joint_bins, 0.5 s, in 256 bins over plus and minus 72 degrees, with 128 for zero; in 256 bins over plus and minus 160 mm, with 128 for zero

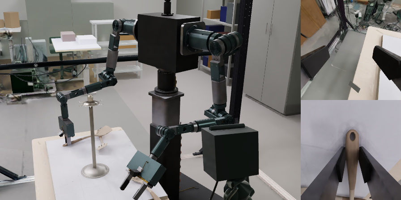R joints -85 79 97 -74 10 82 -3, 470 -425 19, -2 0 -100, -11 -99 0, 22. L joints -80 -90 102 -102 15 46 -17, 602 411 179, 74 1 -67, 0 -100 -1, 80. Torso joints 168. Base. Camera 1250 1336 978, -59 -73 -34, -78 63 0

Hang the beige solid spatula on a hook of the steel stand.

127 127 129 118 129 135 128 0 128 128 128 128 128 128 128 255 128 128 128 128
